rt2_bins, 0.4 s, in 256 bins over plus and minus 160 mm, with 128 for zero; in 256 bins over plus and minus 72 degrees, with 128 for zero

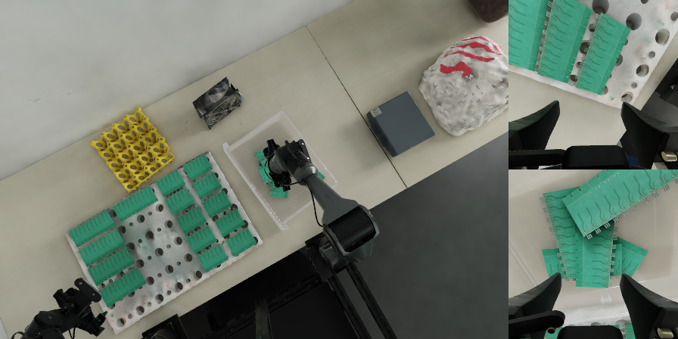R 304 -261 81, 4 10 -99, -98 19 -2, 78. L 203 407 128, -1 -1 -100, -92 -38 1, 82. Camera 194 -121 1111, 13 -8 -99, -48 -88 0

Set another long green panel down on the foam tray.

0 129 128 124 129 128 128 67 128 128 128 128 128 128 44
